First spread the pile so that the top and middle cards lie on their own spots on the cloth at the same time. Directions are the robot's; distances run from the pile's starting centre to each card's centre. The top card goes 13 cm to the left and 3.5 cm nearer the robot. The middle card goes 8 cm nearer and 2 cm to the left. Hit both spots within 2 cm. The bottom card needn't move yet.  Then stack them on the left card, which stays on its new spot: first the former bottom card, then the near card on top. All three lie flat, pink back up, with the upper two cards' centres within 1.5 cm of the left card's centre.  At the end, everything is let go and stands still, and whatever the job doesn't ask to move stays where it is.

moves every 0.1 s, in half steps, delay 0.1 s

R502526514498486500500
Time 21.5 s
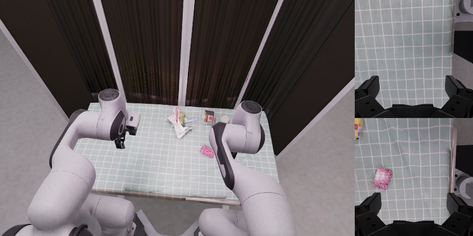C556 R569731361499600500488500401085e557649243 L448732374500600501487501401085e433649255

R502552528498472498500
R502556528498474498500
R504576534494468498500
R506588538492462498500
R508572532492468496500
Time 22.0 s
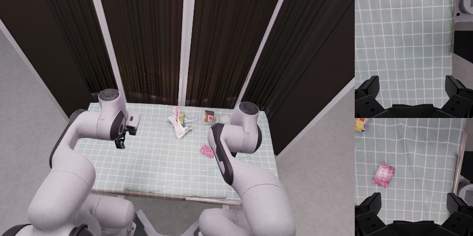C556 R569736365499600502499502400085e558648247 L448732374500600501487501401085e433649255

R508580534492464496500
R508584538492460496500
R508568532494468496500
R508576532494466496500
R510582536494460494500
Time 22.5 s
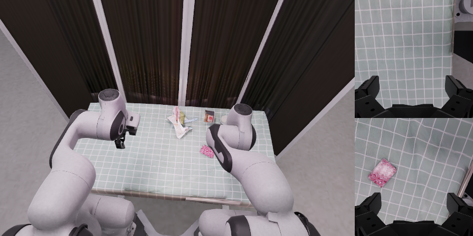C556 R569749371500600499521499402085e561643260 L448732374500600501487501401085e433649255

R508564530496468496500
R508574532494464496500
R510580536494460494500
R510564530494468494500
R508574534494466494500
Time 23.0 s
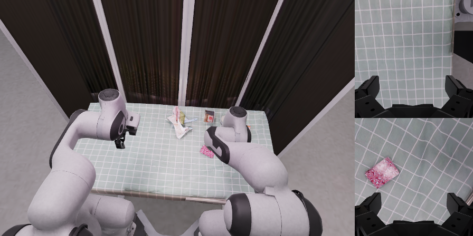C556 R570762376501600498544498410085e562641274 L448732374500600501487501401085e433649255

R510582538494460494500
R508564532494468496500
R510574534494464496500
R510582536494460494500
R510566530494468494500
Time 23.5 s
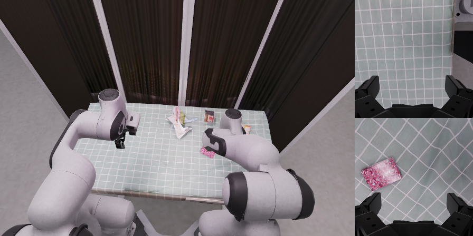C556 R570773381503600497562496421085e563641287 L448732374500600501487501401085e433649255

R508570528494468494500
R508568528494468494500
R508564528496468496500
R508552522496476496500
R508546518496478496500
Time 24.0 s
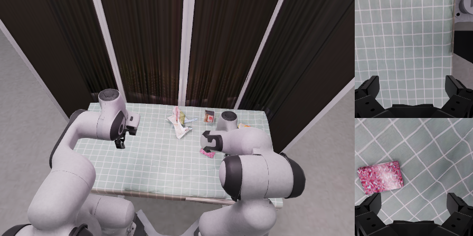C556 R570784385505600496575494434085e563643300 L448732374500600501487501401085e433649255

R508542514496480496500
R508538514498482496500
R508536512498484496500
R508534512498484496500
R508532510498484496500
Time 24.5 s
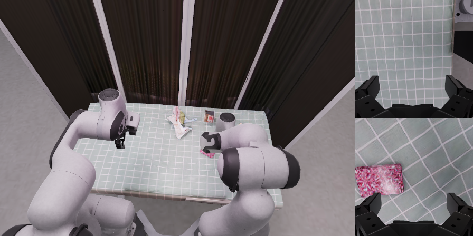C556 R571789386506600496581493442085e563645306 L448732374500600501487501401085e433649255

R508532510498486496500
R506532510498486496500
R506526510498490496500
R506522508498492496500
R506516508498494496500
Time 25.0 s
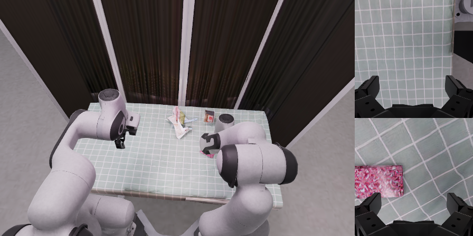C556 R571792387507600496585492447085e563646309 L448732374500600501487501401085e433649255

R506514506498494496500
R506512506498496496500
R504512504
R504512504
R504510504
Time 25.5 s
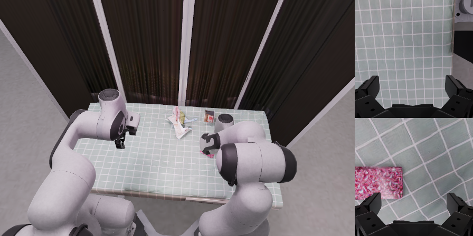C556 R571793388508600495586491449085e563647311 L448732374500600501487501401085e433649255

R502506502
hold
hold
hold
hold
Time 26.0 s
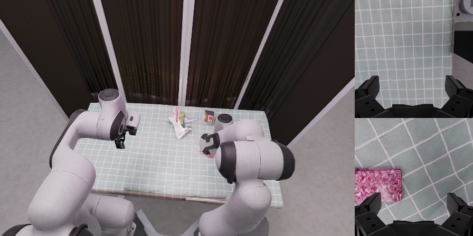C556 R572795388509599494586490450085e562648312 L448732374500600501487501401085e433649255

hold
hold
hold
hold
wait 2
R498508500500500500460
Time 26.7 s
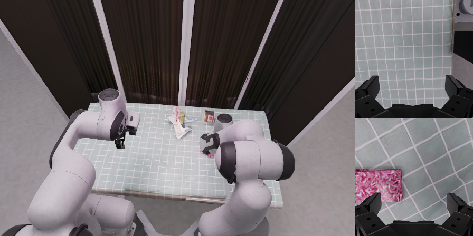C556 R572795388509599495585490449085e562648312 L448732374500600501487501401085e433649255

R498520502500502500460
R496530504500502500460
R496542506500502500460
R496550504500502500460
R498550502498502500460
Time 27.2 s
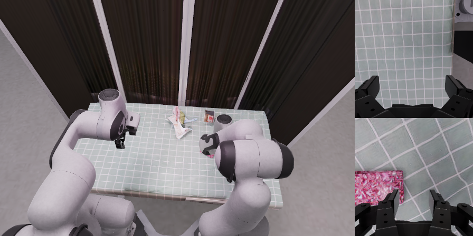C556 R571796389509600495585490448039e562648314 L448732374500600501487501401085e433649255

R500540502498500500474
R500534504498500500489
R502528508
R502524508
R502524508
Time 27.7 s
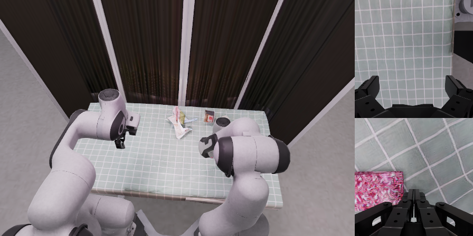C556 R571802388508600495585490448001e562651318 L448732374500600501487501401085e433649255

R502524506
R502522506
R502520506
R502520508
R502518508
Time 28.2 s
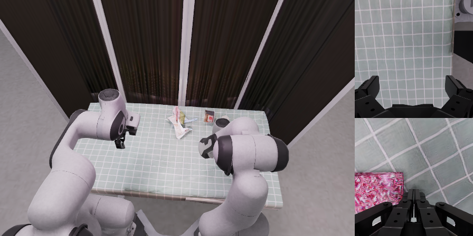C556 R571804388508600495585490448001e562651320 L448732374500600501487501401085e433649255

R502518508
R502518506
R502518506
R502516506
R502516506
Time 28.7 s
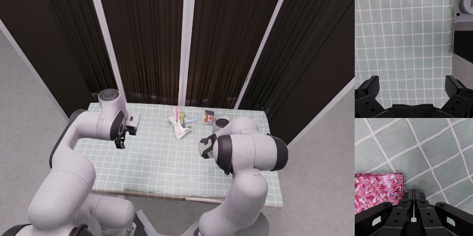C556 R571804388508600495585490448001e562652321 L448732374500600501487501401085e433649255

R502514506
R502514506
R502512506
R502510504
R502506504
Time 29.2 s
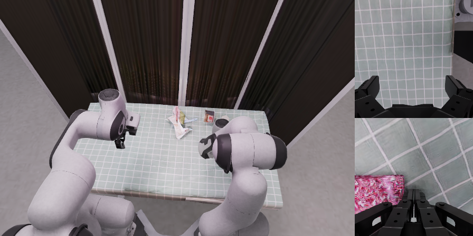C556 R571806389508600495585490448001e562653322 L448732374500600501487501401085e433649255

R500500500
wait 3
R500496500
R500492500
R500492500
R500492500
R500492500
R500492500
R500492500
R500492500
R500494498
R500496494
R500496492
R500496494
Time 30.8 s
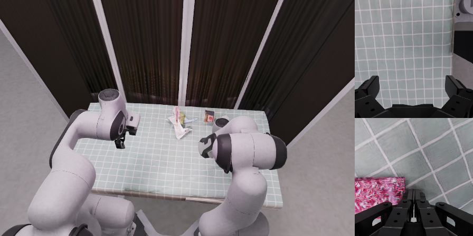C556 R571805389509600495585490448001e562653322 L448732374500600501487501401085e433649255

R500496494
R498496496
R498496496
R498498496
R498500496
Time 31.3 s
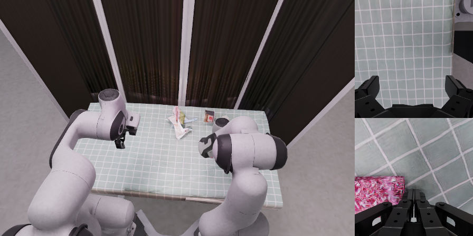C556 R571805389509599495585490448001e562652322 L448732374500600501487501401085e433649255

R498500494
R498500496
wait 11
R500502500
hold
hold
hold
hold
hold
hold
hold
hold
hold
hold
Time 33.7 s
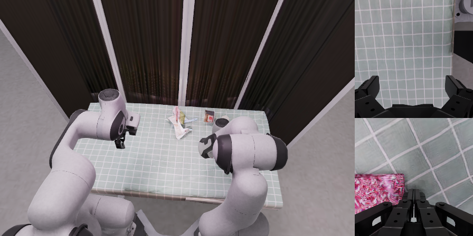C556 R571805388509599495585490448001e562652321 L448732374500600501487501401085e433649255

hold
R502500500500500500540
R502500500500500500540
R502500500500500500540
R502500500500500500530
R502500500500500500519
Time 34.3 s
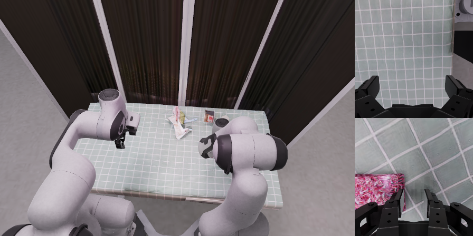C556 R571805388509599495585490448033e562652321 L448732374500600501487501401085e433649255

R502500500500500500507
hold
hold
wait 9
R500500500500500500460
R500500500500500500460
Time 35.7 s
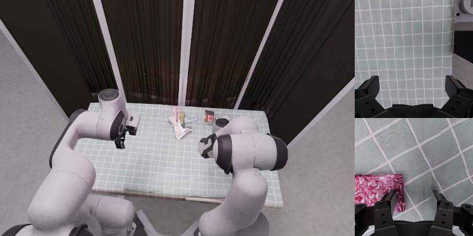C556 R571805388509599495585490448046e562652321 L448732374500600501487501401085e433649255

R500500500500500500460
R500500500500500500472
R500500500500500500486
hold
hold
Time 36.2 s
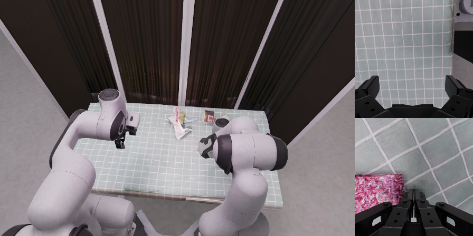C556 R571805388509599495585490448001e562652321 L448732374500600501487501401085e433649255

hold
hold
hold
hold
hold
hold
R500502500
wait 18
R500502502
hold
hold
hold
hold
hold
hold
hold
hold
hold
hold
hold
R500500502500500500521
R500500502500500500521
R500500500500500500519
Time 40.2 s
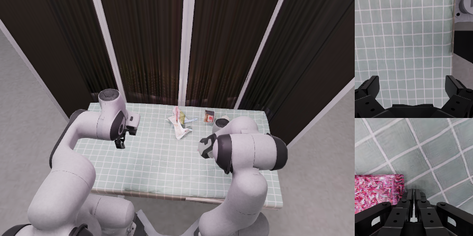C556 R571805388508600495585490448003e562652321 L448732374500600501487501401085e433649255

R500502500500500500507
hold
hold
hold
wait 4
R500500500500500500524
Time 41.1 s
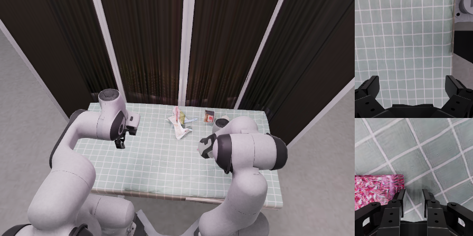C556 R571805389508600495585490448022e562652322 L448732374500600501487501401085e433649255

R500500500500500500524
R500500500500500500521
R500500500500500500510
hold
hold
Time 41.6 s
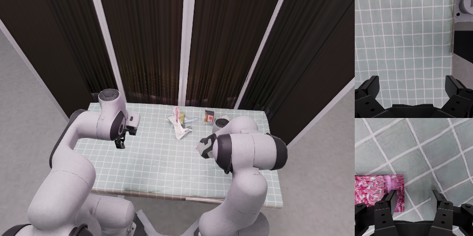C556 R571805389508600495585490448046e562652322 L448732374500600501487501401085e433649255

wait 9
R500488500
R500476500
R490474506500516500520
R480472508502532500520
R470472510502546502517
R460474510502552502506
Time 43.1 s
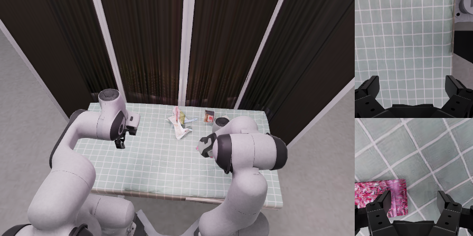C556 R571804391509600496580491440063e562652322 L448732374500600501487501401085e433649255

R454474510500554504500
R452476510500556504500
R452478512500556506500
R454480512500558506500
R456484512500558504500
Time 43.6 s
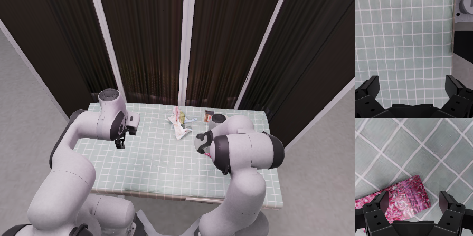C556 R565802395507600496555493417066e560652322 L448732374500600501487501401085e433649255

R456486512500558504500
R456490512500558504500
R456494512500556506500
R456498514500556506500
R458500516500558506500
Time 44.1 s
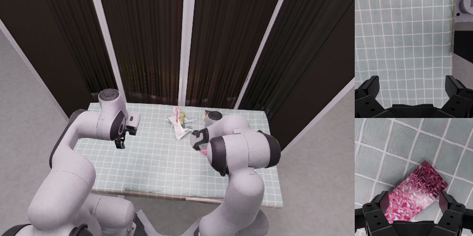C556 R558800398505600498523497403066e557653322 L448732374500600501487501401085e433649255

R456502516500558504500
R456502516500558504500
R454504516500556506500
R454504518500556506500
R458504516500554506500
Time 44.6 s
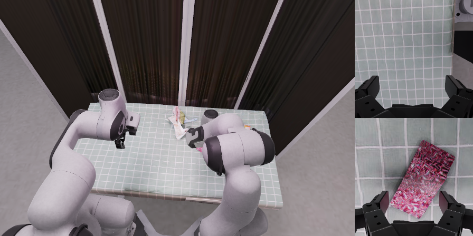C556 R553800402503600499491499400066e554654323 L448732374500600501487501401085e433649255

R462504516500548504500
R466504512500542504500
R474502508500528504500
R476502506500526504500
R476502506500526506500
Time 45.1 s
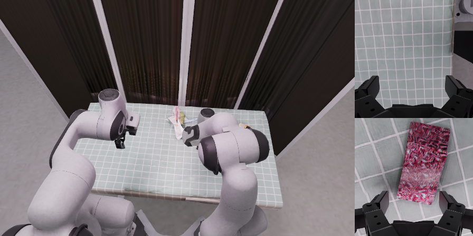C556 R548801405502600500463501407066e551656325 L448732374500600501487501401085e433649255

R472500508500530506500
R470502508500530506500
R474500506500522504500
R478500502500514504500
R484500500500508504500
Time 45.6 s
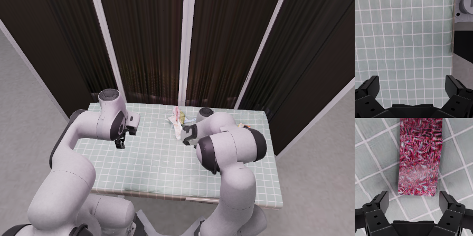C556 R546802406502600500450501413066e550656326 L448732374500600501487501401085e433649255

R486498498500506504500
R486498500500506504500
R486498500500506504500
R486498498
R492498498
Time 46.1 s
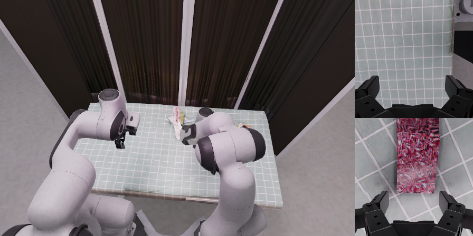C556 R545802406501600500448501415066e549657326 L448732374500600501487501401085e433649255

hold
hold
hold
hold
hold
